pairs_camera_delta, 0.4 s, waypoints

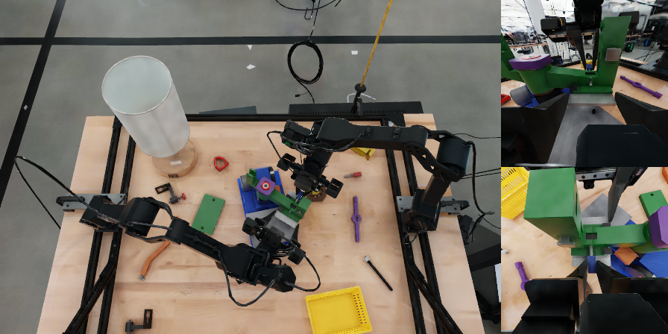R 144 74 992, -23 73 64, -85 -48 23, 12. L 97 151 976, 50 -65 57, 85 49 -19, 68. Camera 1049, -1 -40 -92

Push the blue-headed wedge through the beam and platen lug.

R: position x=-3 y=+4 z=-2 rotation rx=-0.6 ry=-1.0 rz=-0.1 grip=-12 | L: position x=+0 y=-1 z=+0 rotation rx=-0.4 ry=+0.3 rz=-0.1 grip=-41
